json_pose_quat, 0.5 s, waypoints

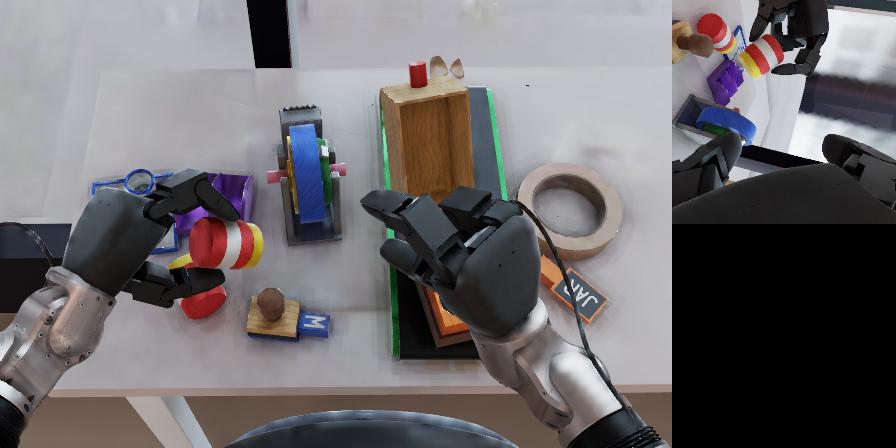R 286 -21 180, 56 81 -19, -2 25 97, 64, tips -14 38 129, -17 113 126, -47 34 57. L 299 118 120, 8 -89 -45, 72 -26 65, 43, tips 28 52 121, 31 104 127, 51 33 44. Camera -14 10 694, 51 1 -86, 3 -100 0
{"right": {"position": [0.286, -0.021, 0.180], "rotation": [0.238, 0.171, 0.752, 0.590], "gripper": 0.064, "thumb": [-0.014, 0.038, 0.129], "index": [-0.017, 0.113, 0.126], "middle": [-0.047, 0.034, 0.057]}, "left": {"position": [0.299, 0.118, 0.120], "rotation": [0.493, 0.776, 0.353, -0.170], "gripper": 0.043, "thumb": [0.028, 0.052, 0.121], "index": [0.031, 0.104, 0.127], "middle": [0.051, 0.033, 0.044]}}

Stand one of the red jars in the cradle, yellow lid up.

{"right": {"position": [0.287, -0.017, 0.179], "rotation": [0.233, 0.183, 0.737, 0.608], "gripper": 0.061, "thumb": [-0.015, 0.037, 0.129]}, "left": {"position": [0.299, 0.044, 0.160], "rotation": [0.740, 0.560, 0.308, -0.209], "gripper": 0.000}}
